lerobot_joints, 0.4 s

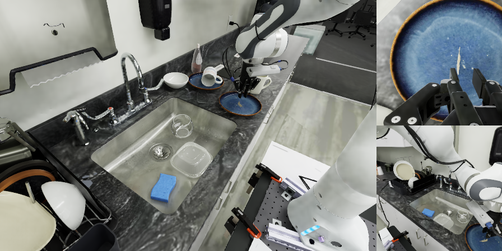R joints -23 10 -16 -127 3 136 -4, 424 -345 75, -1 0 -100, 63 77 0, 26. Camera 203 456 543, 42 -63 -66, -81 -59 5
{"j1.pos": -23.3, "j2.pos": 10.3, "j3.pos": -15.8, "j4.pos": -126.5, "j5.pos": 3.2, "j6.pos": 136.5, "j7.pos": -3.7, "grip.pos": 29}

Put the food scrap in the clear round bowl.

{"j1.pos": -23.0, "j2.pos": 10.3, "j3.pos": -15.9, "j4.pos": -126.4, "j5.pos": 3.3, "j6.pos": 136.5, "j7.pos": -3.7, "grip.pos": 29}
